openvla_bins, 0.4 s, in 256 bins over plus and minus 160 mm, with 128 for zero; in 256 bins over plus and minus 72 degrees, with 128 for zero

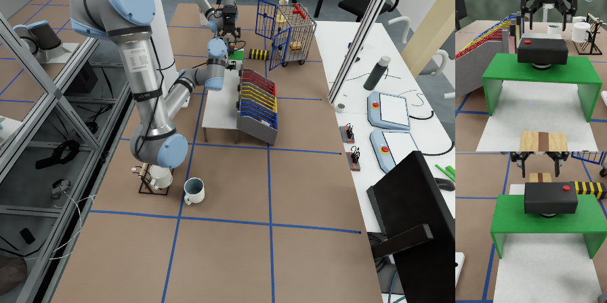R -26 -436 1229, 5 -9 99, 100 6 -5, 81. L 7 -667 1444, -2 100 -5, -100 -2 -1, 80. Camera 1007, 0 -57 -82

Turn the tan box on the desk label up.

128 128 128 128 128 128 237 127 127 118 158 101 109 255
